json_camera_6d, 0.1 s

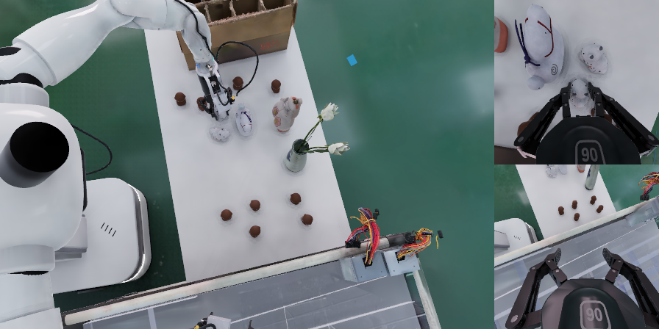R -39 385 929, 20 -26 95, 98 14 -17, 95. L -97 -186 1397, 14 51 85, -90 42 -11, 41. Camera 1333, 0 -24 -97
{"right": {"position": [-0.039, 0.385, 0.929], "rotation": [0.085, -0.957, -0.277, 0.976, 0.136, -0.168], "gripper": 0.095}, "left": {"position": [-0.097, -0.186, 1.397], "rotation": [0.412, 0.748, -0.520, -0.901, 0.420, -0.110], "gripper": 0.041}}

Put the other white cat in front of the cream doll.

{"right": {"position": [-0.039, 0.385, 0.929], "rotation": [0.086, -0.957, -0.277, 0.976, 0.136, -0.168], "gripper": 0.094}, "left": {"position": [-0.096, -0.182, 1.403], "rotation": [0.412, 0.746, -0.524, -0.901, 0.420, -0.111], "gripper": 0.000}}
